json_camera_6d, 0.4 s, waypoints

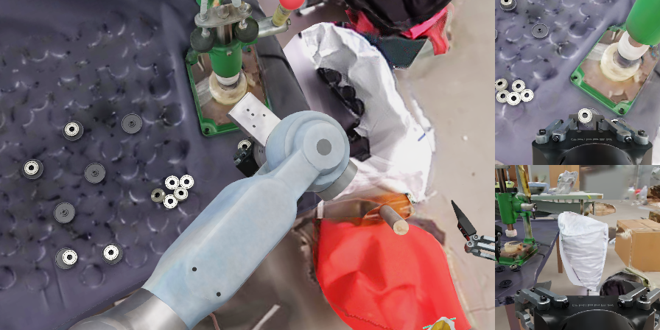R 335 27 1130, -43 -76 48, 89 -44 11, 103. L -3 -28 1219, -25 -4 97, 66 -74 14, 21. Camera 1215, 0 -23 -97
{"right": {"position": [0.335, 0.027, 1.130], "rotation": [-0.131, -0.477, -0.869, 0.893, -0.437, 0.106], "gripper": 0.103}, "left": {"position": [-0.003, -0.028, 1.219], "rotation": [-0.707, -0.676, -0.207, 0.663, -0.736, 0.138], "gripper": 0.021}}

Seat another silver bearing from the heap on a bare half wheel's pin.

{"right": {"position": [0.335, 0.027, 1.130], "rotation": [-0.131, -0.477, -0.869, 0.893, -0.437, 0.106], "gripper": 0.103}, "left": {"position": [0.004, -0.033, 1.224], "rotation": [-0.632, -0.718, -0.293, 0.708, -0.688, 0.158], "gripper": 0.018}}
